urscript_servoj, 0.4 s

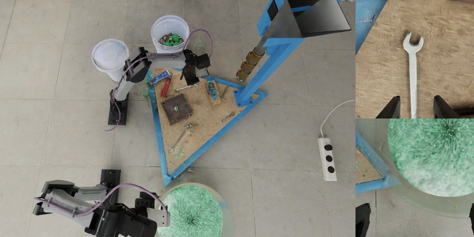R joints -13 75 90 -79 -7 -12, 274 -273 297, 45 2 -89, 2 -100 -1, 90. L joints 20 124 99 -59 1 0, 418 381 69, 12 3 -99, 35 -94 2, 28. Camera 353 -134 1111, -1 27 -96, 100 3 0
servoj([-0.2297, 1.3070, 1.5731, -1.3823, -0.1177, -0.2145]) # right
rq_move(0) # right
servoj([0.3506, 2.1581, 1.7330, -1.0236, 0.0182, -0.0035]) # left
rq_move(176) # left

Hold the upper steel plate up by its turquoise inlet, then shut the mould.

servoj([0.1498, 1.8999, 1.4444, -0.9497, 0.0032, -0.0034]) # left
rq_move(154) # left
